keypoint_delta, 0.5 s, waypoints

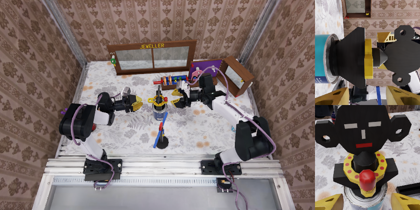R 51 742 474, -91 37 15, 17 0 99, 43. L -123 780 478, 98 0 18, 0 -100 2, 33. Camera 947, -3 86 50, 100 4 0

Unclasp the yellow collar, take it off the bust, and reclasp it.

R485504500499501496501501505 L517498502501503495501494496
